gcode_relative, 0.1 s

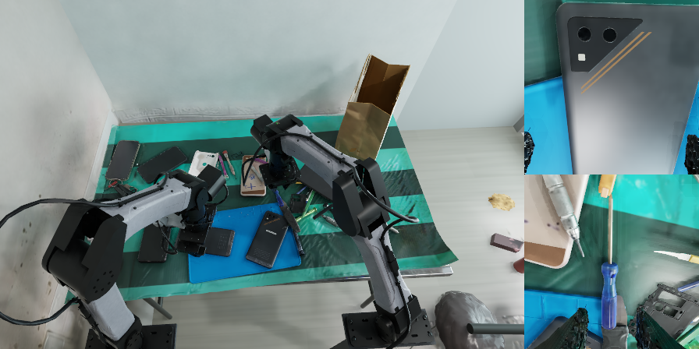R 384 -73 57, 0 -1 -100, 24 -97 1, 32. L 246 151 33, -6 3 -100, 98 -21 -6, 94. Camera -109 5 864, 56 -3 -83, -6 -100 0

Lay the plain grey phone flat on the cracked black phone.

T1 G91 G1 X0.0 Y0.0 Z0.0 A0.0 B0.0 C0.0 S31.4
T2 G91 G1 X-0.5 Y-0.1 Z-1.5
